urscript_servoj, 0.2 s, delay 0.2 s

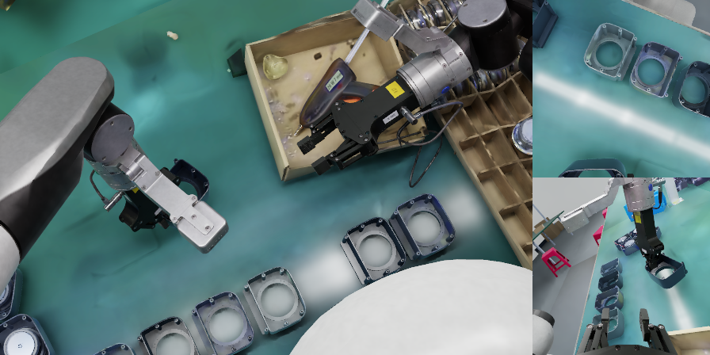R joints 59 60 -84 -79 76 8 71, 374 -124 167, -12 97 -21, 86 0 -51, 36. L joints -99 17 127 -72 -24 -23 -64, 406 82 75, -25 -11 -96, -42 91 1, 6. Camera 123 66 1074, 26 -12 -96, -43 -90 0
servoj([1.0237, 1.0554, -1.4689, -1.3744, 1.3255, 0.1328, 1.2386]) # right
rq_move(121) # right
servoj([-1.7294, 0.2923, 2.2152, -1.2493, -0.4227, -0.3971, -1.1232]) # left
rq_move(232) # left

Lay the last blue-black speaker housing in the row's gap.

rq_move(118) # right
servoj([-1.7927, 0.3334, 2.1484, -1.6499, -0.6498, 0.2941, -0.9309]) # left
rq_move(255) # left
